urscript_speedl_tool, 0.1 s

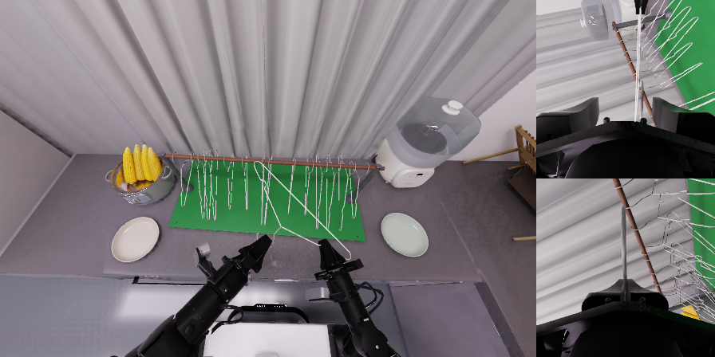R 156 538 119, -30 -3 95, -39 91 -10, 2. L -19 441 94, 61 28 74, -35 93 -7, 60. Camera 865, 0 85 53, 100 0 0

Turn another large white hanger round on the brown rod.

speedl(in_tool([0.065, 0.085, -0.025, -0.20, 0.37, 0.68]), a=5) # right
rq_move(255) # right
speedl(in_tool([-0.003, -0.004, -0.081, 0.02, 0.01, -0.03]), a=5) # left
rq_move(76) # left
